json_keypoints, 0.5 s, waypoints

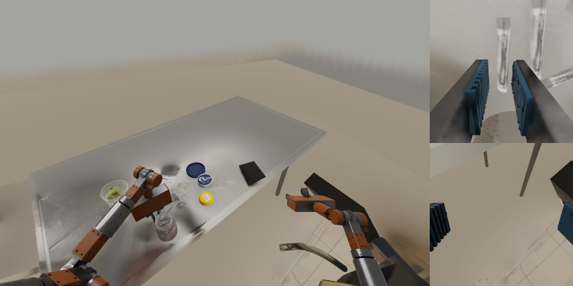R 605 -396 41, 76 -2 -65, -1 -100 2, 88. L 519 262 15, 1 -1 -100, 58 -81 1, 18. Base. Camera 58 2 787, 79 0 -61, 0 -100 0
{"right": {"points": [514.0, -394.5, 119.7, 605.1, -342.4, 40.4, 604.4, -450.3, 42.1]}, "left": {"points": [517.9, 263.0, 135.4, 529.6, 246.4, 15.7, 507.6, 277.2, 15.2]}, "base": [0.0, 0.0, 0.000]}

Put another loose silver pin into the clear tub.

{"right": {"points": [514.1, -394.6, 119.8, 605.1, -342.5, 40.3, 604.5, -450.5, 42.2]}, "left": {"points": [518.0, 263.5, 131.9, 524.6, 255.1, 11.9, 512.9, 271.3, 11.8]}, "base": [0.0, 0.0, 0.001]}
